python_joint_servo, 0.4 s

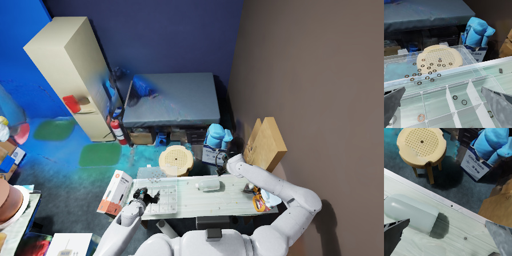R joints -20 -34 20 -118 139 56 -72, 439 -136 219, 41 10 -91, 43 -90 10, 82. L joints 163 -29 -131 -132 -65 18 5, 348 296 147, 77 -23 -60, -27 -96 3, 83. Camera -84 77 1257, 63 -2 -78, -4 -100 0
right.servo_j([-0.344, -0.597, 0.343, -2.054, 2.427, 0.979, -1.265])
right.gripper.move(0.082)
left.servo_j([2.839, -0.501, -2.280, -2.302, -1.134, 0.314, 0.093])
left.gripper.move(0.083)

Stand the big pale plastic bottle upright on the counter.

right.servo_j([-0.265, -0.654, 0.233, -2.013, 2.410, 1.015, -1.234])
